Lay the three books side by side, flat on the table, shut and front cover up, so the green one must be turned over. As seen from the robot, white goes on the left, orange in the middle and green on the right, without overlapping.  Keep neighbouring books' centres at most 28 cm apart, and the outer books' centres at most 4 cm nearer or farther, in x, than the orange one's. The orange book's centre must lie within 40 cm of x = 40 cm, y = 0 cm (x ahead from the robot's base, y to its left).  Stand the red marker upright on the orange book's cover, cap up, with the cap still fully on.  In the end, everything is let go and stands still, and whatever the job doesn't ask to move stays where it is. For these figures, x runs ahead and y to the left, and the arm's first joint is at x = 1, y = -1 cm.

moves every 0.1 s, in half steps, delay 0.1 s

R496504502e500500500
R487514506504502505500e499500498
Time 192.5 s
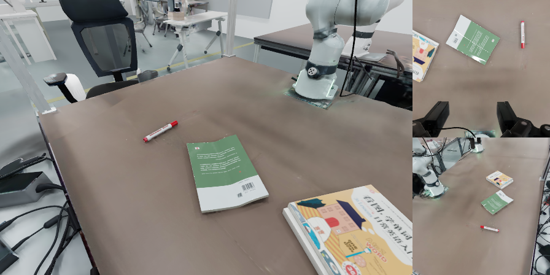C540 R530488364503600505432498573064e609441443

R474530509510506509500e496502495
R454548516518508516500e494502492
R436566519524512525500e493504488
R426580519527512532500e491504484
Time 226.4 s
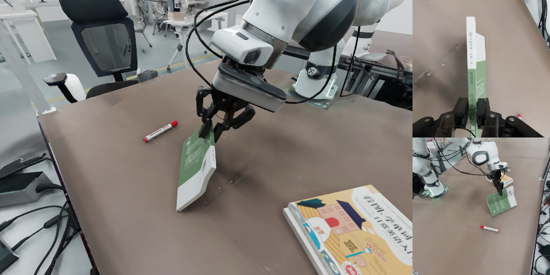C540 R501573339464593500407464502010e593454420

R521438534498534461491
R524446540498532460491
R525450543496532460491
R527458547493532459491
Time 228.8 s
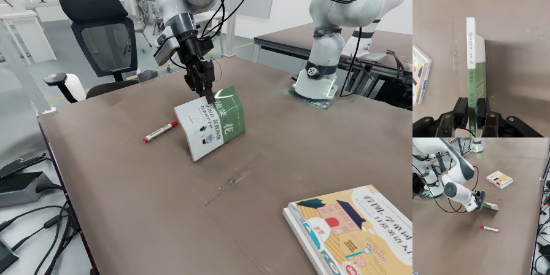C540 R502575381536581453447559561010e576456442

R543514503495496483491
R544512501497494484491
R543510499498494486491
R542506497499492487491
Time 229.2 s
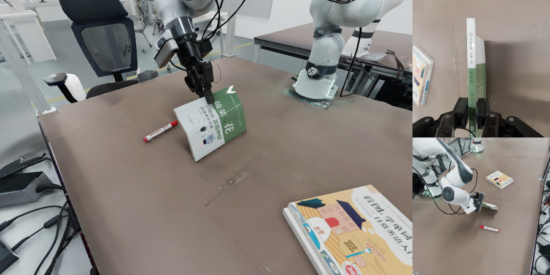C540 R502577382537579450449562560010e575457442

R542504497500492489491
R542504497500492489491
R542504497500492489491
R542504497500492489491
R542504497500492489491
R542504497500492489491
R500500500500500500491
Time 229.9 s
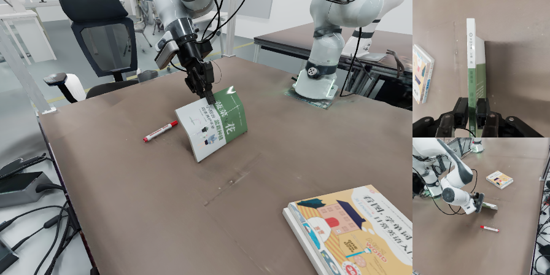C540 R503577382538578450449563559010e574457442

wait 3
R504492498
R510484498501498497491
R518484496
R523486497500496496491
R528486494501496493491
R533490495501496493491
R534496494501496493491
R539500494500494491491
R539500494500494491491
R539500494500494491491
R536500493500496491491
R534500494502496490491
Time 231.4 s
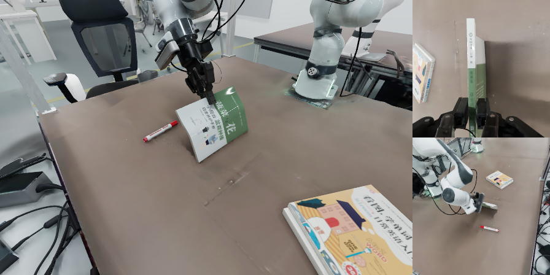C540 R504577382539577450449563558010e574457442

R529500496501496493491
R524498496502498495491
R523498497
R523498497
R523498497
R523498497
R523498497
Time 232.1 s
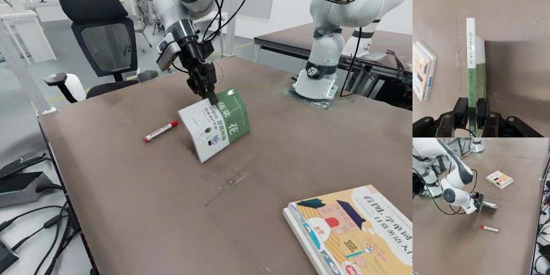C540 R505577382541577450450564558010e574457442

R517498499
R510498502
R506496504
R502506505498500495540
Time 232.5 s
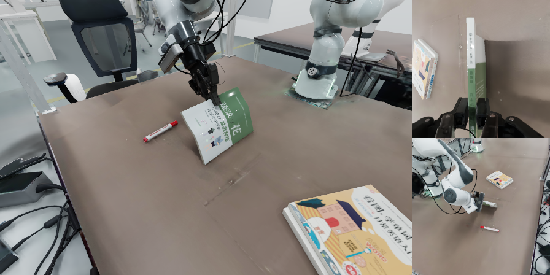C540 R507577381542576450450565557010e574457442

R501516508491500489540
R489536520487500484540
R468552531482502484533
R448564536481504486523
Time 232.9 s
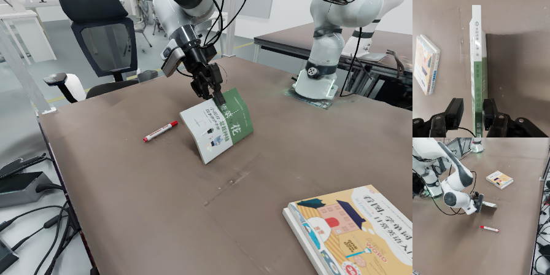C540 R510580383547572449453569555032e572459443

R438570533479504487514
R440568526483502492500
R444564518489502496500
R451550508494502501500
